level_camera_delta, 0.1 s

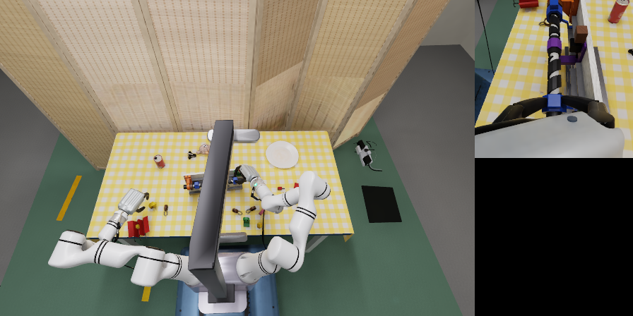R -3 1148 594, -70 71 -9, -14 0 99, 16, tips -7 80 131, -5 120 138, -14 89 85, -32 88 81, -51 93 79. L -440 1173 473, 31 93 20, 35 -31 89, 32, tips 13 68 134, 16 123 141, 20 86 84, 37 87 77, 56 94 73. Camera 1365, 1 85 53, 100 -1 0

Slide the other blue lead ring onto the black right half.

R492499499500500500484t500500500i500500500m500500500 L500500500500500500505t500501500i500500500m500500500
